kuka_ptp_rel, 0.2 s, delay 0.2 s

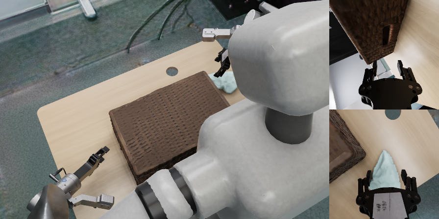R joints 34 40 -38 -71 -1 39 58, 499 -246 88, 24 35 -91, 83 -56 0, 68. L joints 2 60 35 -74 84 -31 40, 357 279 84, 49 -77 -42, 0 47 -88, 48. Camera -159 295 1100, 48 -23 -84, -45 -89 -2

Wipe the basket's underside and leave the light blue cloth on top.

R: PTP_REL {A1 -0.12, A2 -2.38, A3 -0.65, A4 3.71, A5 -0.45, A6 -2.28, A7 -1.78}
R: GRIP(69.4)
L: GRIP(49.2)
